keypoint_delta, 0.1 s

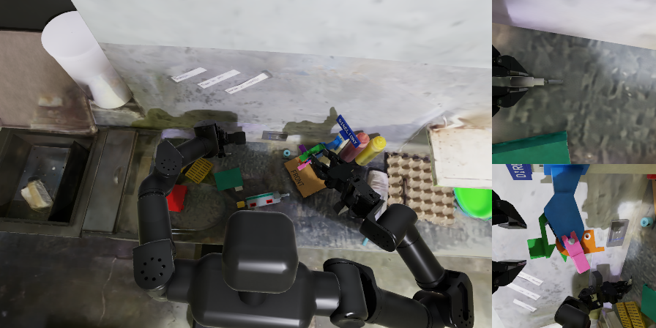R 257 886 354, -47 31 83, -88 -14 -45, 42. L -89 1269 514, 15 99 1, 8 0 -100, 12. Camera 1284, 1 94 34, 100 -1 0

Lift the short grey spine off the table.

R500500500504500502496499498 L505500498500500513503500488
